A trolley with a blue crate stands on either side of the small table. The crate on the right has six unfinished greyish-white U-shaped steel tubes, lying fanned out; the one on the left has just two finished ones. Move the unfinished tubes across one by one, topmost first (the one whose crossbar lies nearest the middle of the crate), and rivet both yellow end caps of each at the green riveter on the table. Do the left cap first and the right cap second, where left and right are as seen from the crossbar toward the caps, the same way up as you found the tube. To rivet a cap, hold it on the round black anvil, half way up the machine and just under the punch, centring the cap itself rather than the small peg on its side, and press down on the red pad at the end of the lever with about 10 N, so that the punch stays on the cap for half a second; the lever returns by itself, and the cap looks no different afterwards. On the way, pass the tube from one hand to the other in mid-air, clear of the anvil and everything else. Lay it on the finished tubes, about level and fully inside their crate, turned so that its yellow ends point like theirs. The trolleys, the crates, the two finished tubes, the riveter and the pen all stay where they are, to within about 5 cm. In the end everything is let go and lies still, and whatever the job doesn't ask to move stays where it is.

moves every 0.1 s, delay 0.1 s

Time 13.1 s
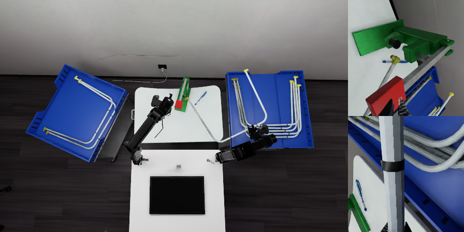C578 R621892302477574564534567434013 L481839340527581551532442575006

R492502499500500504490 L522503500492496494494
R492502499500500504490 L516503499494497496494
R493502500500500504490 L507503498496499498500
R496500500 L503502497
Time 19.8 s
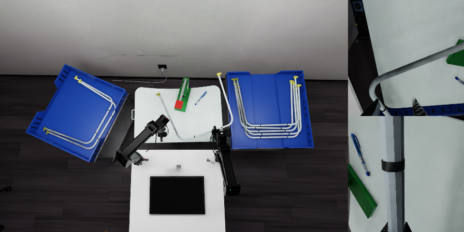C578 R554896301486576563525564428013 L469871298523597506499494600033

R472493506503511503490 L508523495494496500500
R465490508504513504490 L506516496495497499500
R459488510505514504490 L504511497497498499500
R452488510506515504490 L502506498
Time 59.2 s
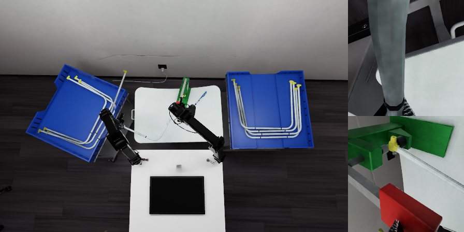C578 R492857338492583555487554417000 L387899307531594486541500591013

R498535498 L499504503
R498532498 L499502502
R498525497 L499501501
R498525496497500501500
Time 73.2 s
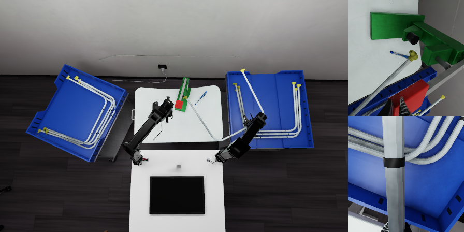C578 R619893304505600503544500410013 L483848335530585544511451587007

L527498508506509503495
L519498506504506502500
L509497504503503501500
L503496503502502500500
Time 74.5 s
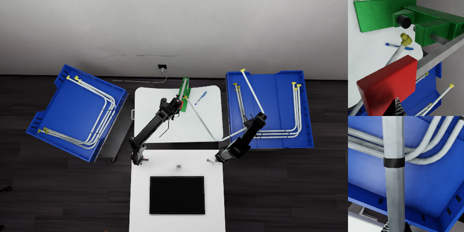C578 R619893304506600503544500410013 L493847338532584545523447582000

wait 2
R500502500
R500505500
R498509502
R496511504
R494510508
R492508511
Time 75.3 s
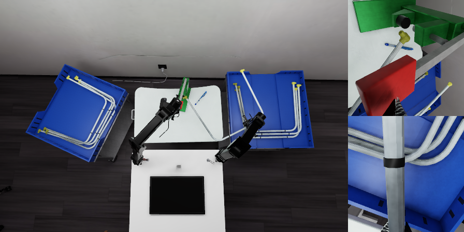C578 R619896305506600503543500410013 L493847338532583545523447582000

R491505513
R491503513
R493501510
R495499507
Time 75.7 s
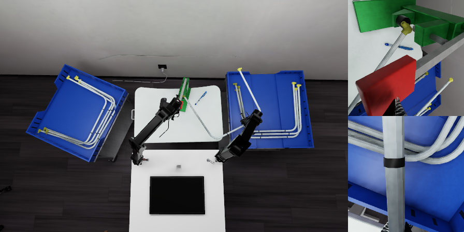C578 R615898309505600503544500410013 L493847338532583545523447582000

R498502503 L500506499
R499505501 L500513499
R500506500 L500525499
R500507500 L500532498
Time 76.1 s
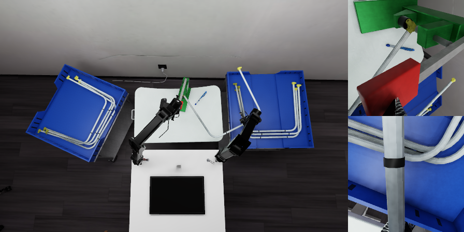C578 R614898311506600503543500410013 L493851338532583545523447581000

R500507500 L499540497
R500507500 L499540497
R499505499 L499536498
R499503499 L499533498
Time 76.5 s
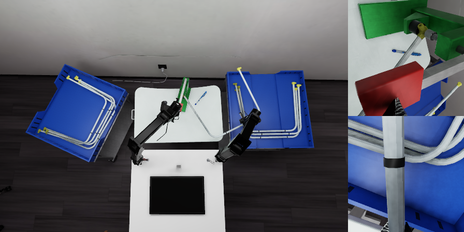C578 R614900311505600503543500410013 L493864337533583545523447581000

L498526497
L497525496
L496525495497500504500
L494525493495500505500
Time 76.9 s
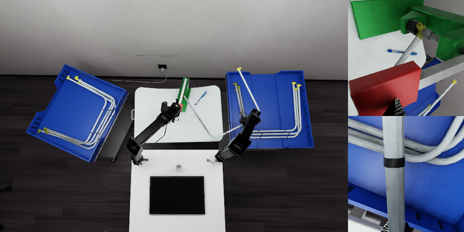C578 R614901311505600503543500410013 L494867338537578550520441578000

L493525492494500506500
L493525491494500506500
L493525491494500506500
L492525491493500507500
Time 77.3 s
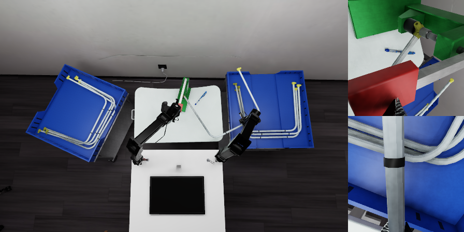C578 R614901311505600503543500410013 L494867339537578551519440578000

L492525491493500507500
L492525491493500507500
L492525491493500506500
L492525491493500506500
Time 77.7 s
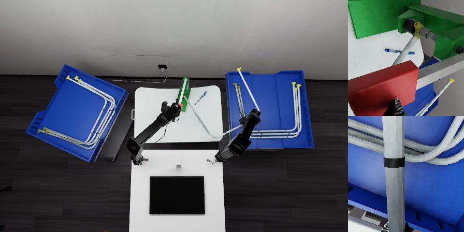C578 R614901311505600503543500410013 L494867339537578551520440578000

L493525491493500506500
L493525491493500507500
L492520491493500507500
L492515492493500506500
L493506492494500506500
L493495492494500506500
R497494499 L494480495495500505500
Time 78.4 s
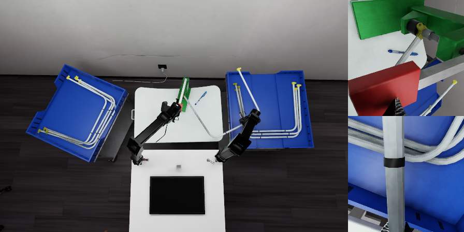C578 R614901311505600503543500410013 L494866338535580548521443579000

R493488497 L496469497497500503500
R476489492 L492465493496500503514
R461494488 L487465488494500503506
R447498488500504502490 L473485473488499504506
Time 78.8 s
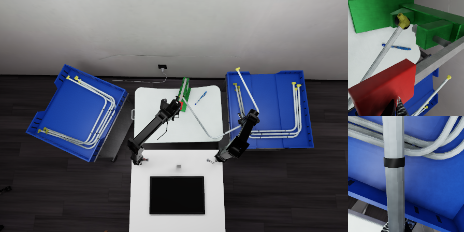C578 R609898308508600503544499410013 L493850338535581548522444580006

R443498490501508502490 L462503463484499505500
R437498493501512502490 L458510458483499504509
R435498494501515502490 L459510459485498502507
R432498494500517502490 L462516459484498502511
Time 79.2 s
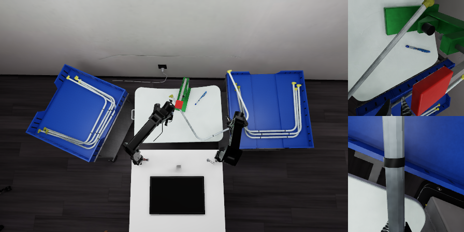C578 R587897304508600502539499408013 L480849325532589534523459588012

R431498493500519501490 L464520459483498502508
R431498493500520501490 L473530461482498502511
R432498493500521500490 L481538464482498502507
R434498495501521500490 L495543473484499502508
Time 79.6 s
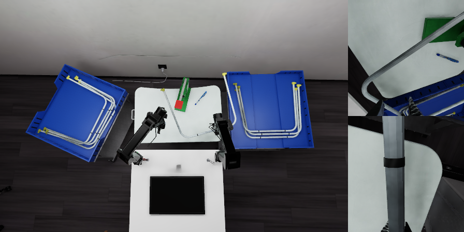C578 R560896300507600500523499403013 L469857311530594516521477595026

R434497497501521499490 L505542482487499501505
R434497498501521499490 L510538489489498500505
R434497497501520499490 L510535491490498501500
R440498497501519499490 L508528492492499501500
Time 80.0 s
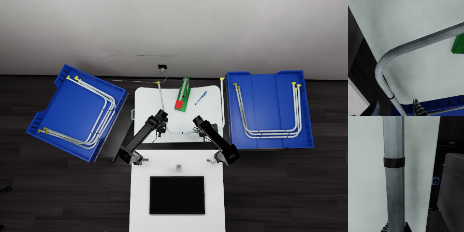C578 R533895297508600499504498400013 L470872304529596501521493598033

R446498497501517498490 L507524492493499501500
R458499499501514498490 L505517494495499500500
R466499500501511498490 L503513494496499500500
R478499501502508498490 L501507495497499501500
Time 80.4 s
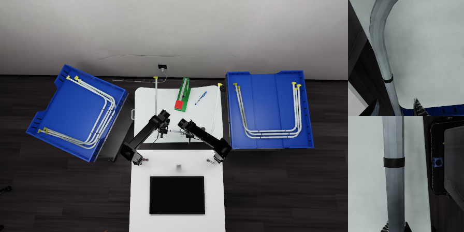C578 R512895294507600497487498401013 L472880303529596496520498598034

R486499501502506497490 L500504496497499501500
R496499503502504497490 L499503496
R501500504502502497490 L499502496
R504500504502501498490 L499502497
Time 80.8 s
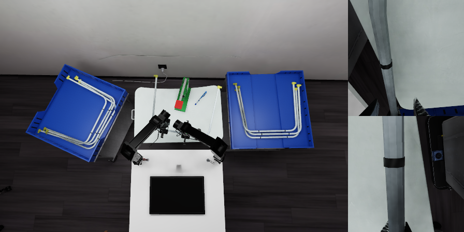C578 R506895293507600497482498402013 L473881303529596495520499598034

R504499504 L499502496
R504499504502501498490 L499502497
R504499504502501498490 L499501497
R503499504 L499501498
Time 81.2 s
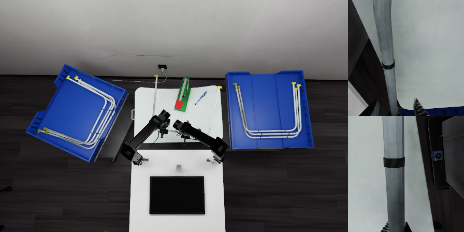C578 R506895293507600497481498402013 L473881303529596494519500598034

R503500503
R501500502
hold
hold
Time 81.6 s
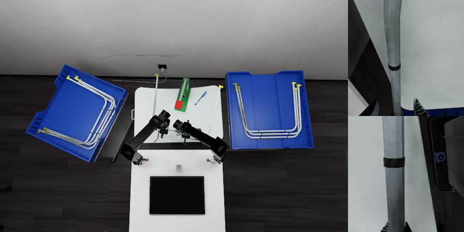C578 R507895294509600498481500402013 L473881302528596493519501598034

hold
L501505499500500501500
L502510498501500502500
L504519497501500503500
L505525498502500504500
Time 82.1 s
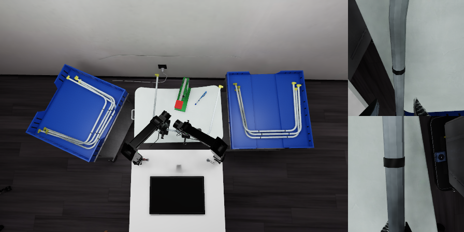C578 R507895294509600498480500402013 L473884301527596492520502598034

L506525500502500503500
L506522501
L505516503
L504512503
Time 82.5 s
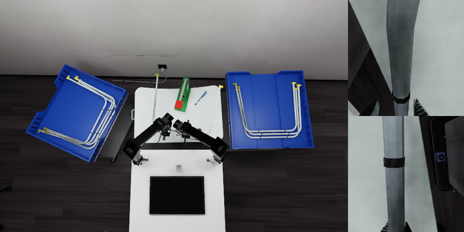C578 R507895294509600498480500402013 L475893299524597492520503598034

L503506503502499500466
L501502502501499500466
L500500503501499500481
L500500501500500500489
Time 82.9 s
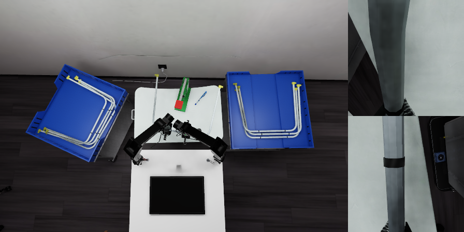C578 R507895294509600498481500402013 L476895300524597494520502598013

L500500501500500500489
L500500501500500500489
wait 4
R500500501500500500522
R500500500500500500522
R500500499499500500517
R500501494497500500500 L503498502
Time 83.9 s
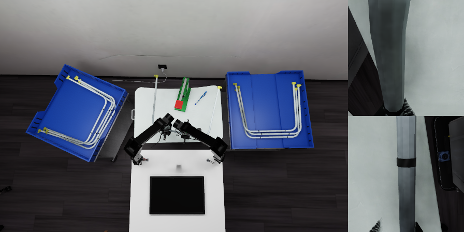C578 R507895295509600501480503402032 L475896299522597492519504598013

R500501494497500500500 L503498503
R500501495 L503498502
R500501497 L502498501
R500495498 L501498501
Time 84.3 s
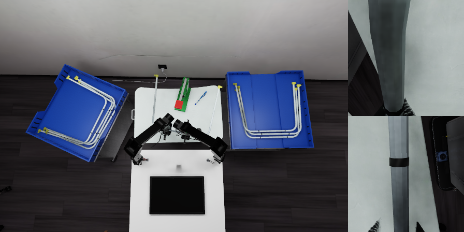C578 R507895295509600499480501402033 L475896300523597493519503598013

R500490499
R500479501 L493500499
R501470502501499500500 L485500498
R501459509506498501500 L470500496500502500490
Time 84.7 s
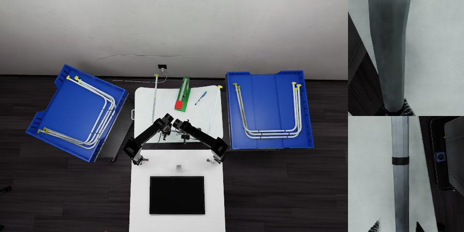C578 R506890295509600499480500402033 L474895300523597494519502598013

R503454515509498502500 L459500494500503499490
R504450522513498502492 L445499491500505499490
R504448525514497502492 L437500489499505499490
R503448528515497501490 L432500488499506499490
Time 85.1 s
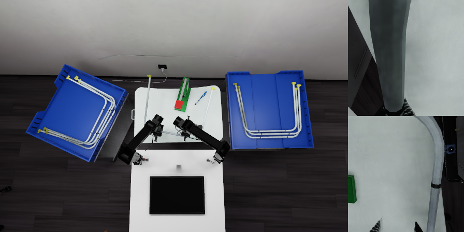C578 R506872301504599510482511402029 L456895297524597495521500598013

R502448530516497502494 L432500486499507499490
R498454537517497502491 L434500486499509498490
R493460542517496501493 L437500487498509497490
R486473546516496501491 L438500489498509496490
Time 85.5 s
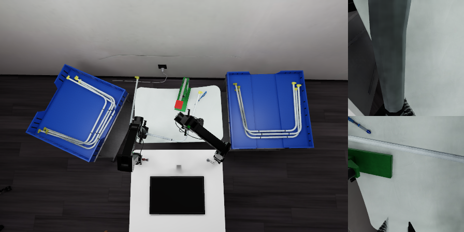C578 R503851315498595532484532406015 L426895293523597495525500597013

R483482548516497501494 L439499491498509496490
R481491545514498502494 L439499496498510495490
R480495542513498502500 L438499501499511496490
R483496534511498502500 L443499506499510496490
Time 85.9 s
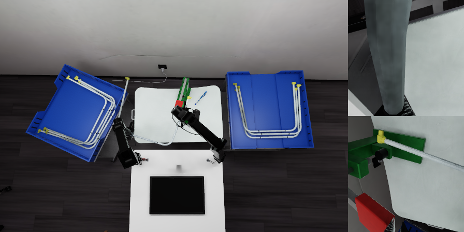C578 R497848328495589545486544411006 L403895292523597493531500595013

R486496530510498502500 L450499510498509496490
R490494525509499502496 L466499513498507495490
R493497519506500501500 L480499514498505495490
R497496511504500500500 L498499512498502494490
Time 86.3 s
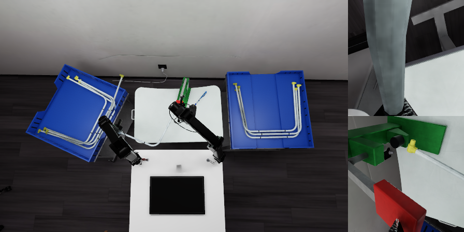C578 R492849337492585551487550415000 L382895297521597491540500591013

R498495506503500500500 L508499509498500495490
R500496505503500500500 L511499503498499495490
R501497504 L510499499498498495490
R501497504 L508499497497497495490
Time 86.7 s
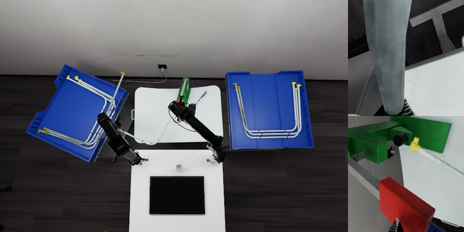C578 R491849338491585552487551415000 L381895301521597490543500590013

R500495504503501500500 L508499497498498495490
R500496503 L508499496498498495490
R500497502 L508499496498498495490
L507499497498498495490
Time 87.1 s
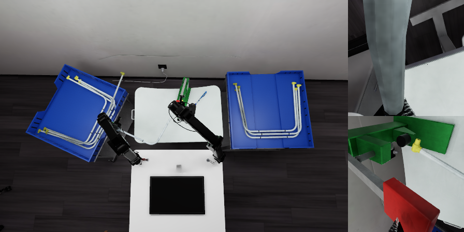C578 R491848339492584554487553416000 L382895301523597489542500591013

L505500498499499497490
L502500499
hold
hold
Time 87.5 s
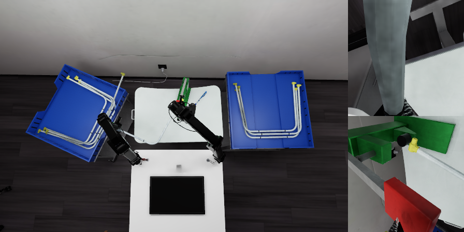C578 R491848339492584554487553416000 L383895300526596489541500591013

L501498500
L500496500
L502492503
L502489506
L505490510
L507492513
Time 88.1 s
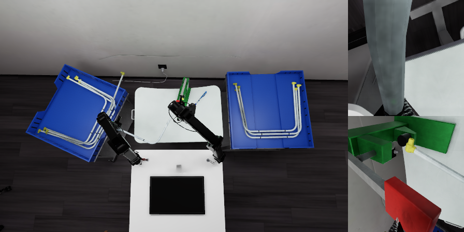C578 R491848339492583554487553416000 L383893302526596489541500591013

L508495515
L508499515
L506500512
L505500510
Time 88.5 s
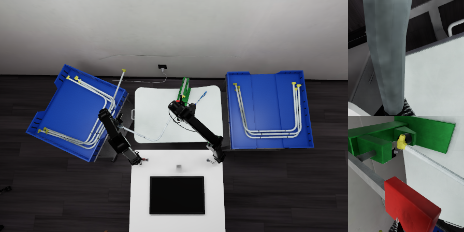C578 R491848339492583554487553416000 L386891307526596489542500591013

R500506500 L502501505
R500512500 L501503503
R500523499 L500505502
R499530498 L500506501
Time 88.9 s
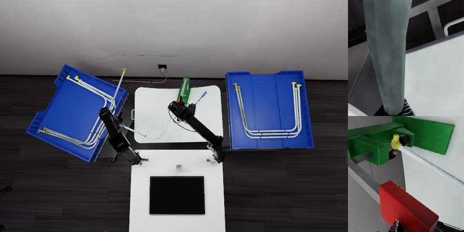C578 R491851339492583555486553417000 L387892309526596488541500591013

R499538497 L500506501
R498541497 L500506501
R499537498 L500504502
R499534498 L500502502
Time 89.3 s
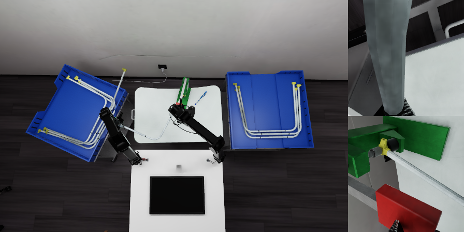C578 R491864338492583555487554417000 L387893308526596488541500591013

R499527498 L500501502
R499525496497499501500
R499524494495498500500
R500524492493498499500
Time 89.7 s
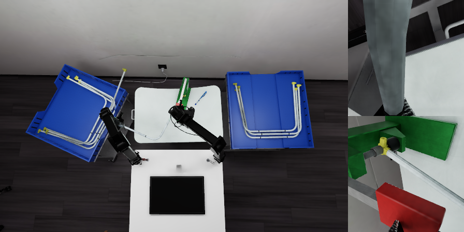C578 R490867339491579561484559421000 L386894309526596489541500591013

R500524491491497498500
R501524491491497497500
R501524490491497497500
R501524490491497497500
R501524490491497497500
R501524490491497497500
R501524490491498497500
R501524490491497497500
R502524490491497497500
R501524490491497497500
R501516490491497497500
R502508491491497497500
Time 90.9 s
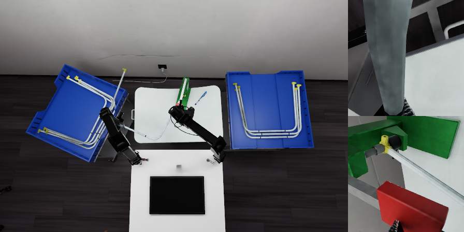C578 R490867340490578561484560421000 L386894309526596489541500591013

R502491492491497498500
R503473494493498498500
R507455495495499498500 L496495497
R511449496496499497500 L493489494
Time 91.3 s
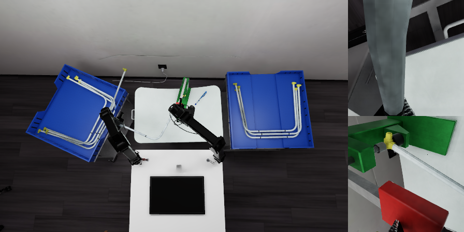C578 R490858340490581558484556419000 L387893309526596489541499591013

R537472489495499497500 L483490480500497500490
R560497482494498496500 L475493469500496500490
R571510483494498497514 L464498470500488500490
R568512485495497499506 L458501477500483500490
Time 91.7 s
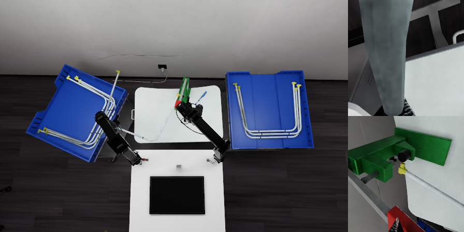C578 R510848336493584554485552416003 L377891301527596492533499595013

R564518484494496499500 L457504490501478499490
R563521484494496498500 L459506500501476499490
R562522484494496498505 L463506507502473499490
R562523484493496498505 L464506509502472499490
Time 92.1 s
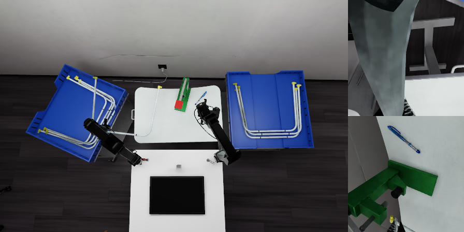C578 R534854332495588548487547413003 L363893297528596499507499600013

R562523484493495499505 L465506509502471499490
R562523484493495499500 L467506510502471498490
R562523483493494498500 L468505511502470499490
R562523483493494498500 L468505511503470499490
